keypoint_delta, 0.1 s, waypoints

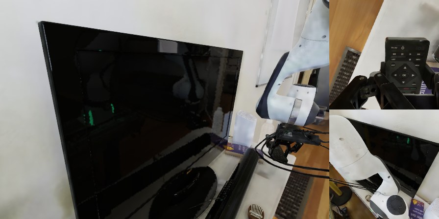R 548 432 659, 5 99 16, -94 0 35, 54. Camera 524, 0 31 95, 100 -1 0

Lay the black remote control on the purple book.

R497477490463500507539501479
